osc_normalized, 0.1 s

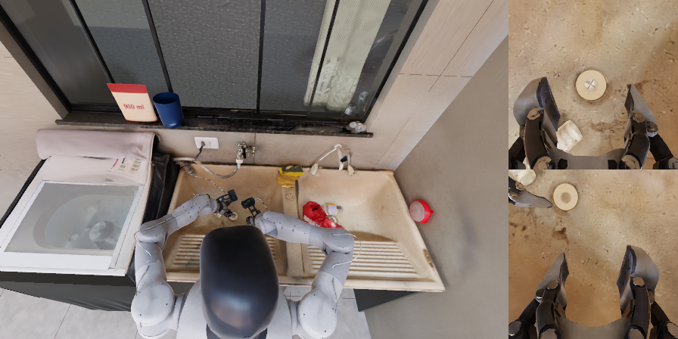R 498 -38 148, 53 31 -79, 50 -87 0, 60. L 567 80 94, 30 -59 -75, -88 -47 1, 79. Camera -86 -35 1292, 63 -1 -78, 3 -100 3

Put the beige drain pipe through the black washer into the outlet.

done
